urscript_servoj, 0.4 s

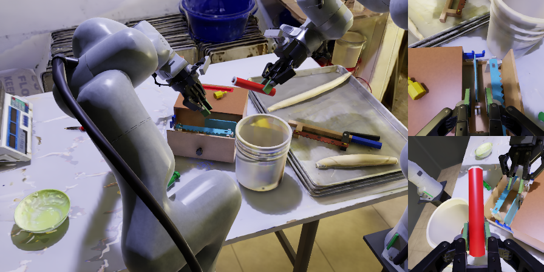R joints -3 21 6 -110 52 96 -108, 517 -80 243, -33 80 -50, 92 15 -37, 27. L joints 32 46 -49 -95 -4 115 110, 586 84 147, -33 -55 -77, -87 49 3, 26. Camera -482 407 966, 74 -22 -64, -29 -96 -1
servoj([-0.0597, 0.3589, 0.0967, -1.9129, 0.9163, 1.6816, -1.8787]) # right
rq_move(177) # right
servoj([0.5515, 0.8078, -0.8514, -1.6641, -0.0694, 1.9998, 1.9216]) # left
rq_move(178) # left

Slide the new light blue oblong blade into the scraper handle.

rq_move(254) # right
servoj([0.5088, 0.8472, -0.8283, -1.7057, -0.0627, 2.1029, 1.9154]) # left
